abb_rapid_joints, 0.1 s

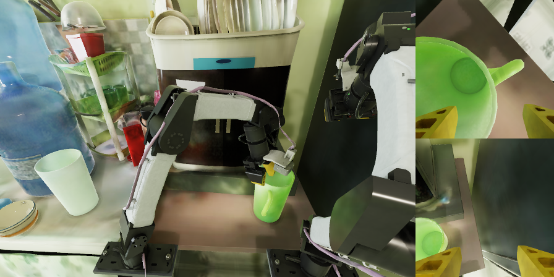R joints -21 54 85 -75 1 -15, 199 -312 351, 65 -27 -71, -19 -96 20, 47. L joints -54 117 102 -67 18 75, 207 -142 130, -19 -28 -94, -76 64 -4, 54. Camera -259 1 559, 85 8 -52, 7 -100 -3
T_ROB_R: MoveAbsJ [-21.5,54.5,84.6,-75.4,0.8,-15.3], vmax, fine, tool0;
T_ROB_R: g_MoveTo 47.0;
T_ROB_L: MoveAbsJ [-54.1,117.3,101.8,-67.2,18.4,75.4], vmax, fine, tool0;
T_ROB_L: g_MoveTo 53.8;

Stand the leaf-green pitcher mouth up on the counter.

T_ROB_R: g_MoveTo 47.7;
T_ROB_L: MoveAbsJ [-53.2,118.5,103.6,-70.6,18.6,83.9], vmax, fine, tool0;
T_ROB_L: g_MoveTo 53.6;
